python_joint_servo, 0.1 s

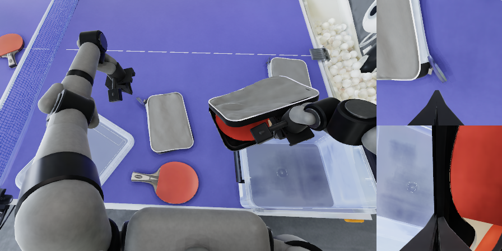R joints -97 88 -100 -131 -2 11 -68, 277 -238 236, 1 0 -100, 93 38 1, 1. L joints -52 21 -23 -42 -129 -87 9, 499 268 111, -6 -24 -97, -10 97 -23, 0. Camera 49 12 775, 42 2 -91, 4 -100 0
right.servo_j([-1.699, 1.531, -1.741, -2.278, -0.043, 0.188, -1.179])
right.gripper.move(0.001)
left.servo_j([-0.915, 0.370, -0.393, -0.728, -2.259, -1.524, 0.151])
left.gripper.move(0.000)

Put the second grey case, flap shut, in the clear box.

right.servo_j([-1.737, 1.649, -1.795, -2.307, -0.077, 0.152, -1.194])
right.gripper.move(0.000)
left.servo_j([-0.912, 0.369, -0.382, -0.728, -2.281, -1.528, 0.162])
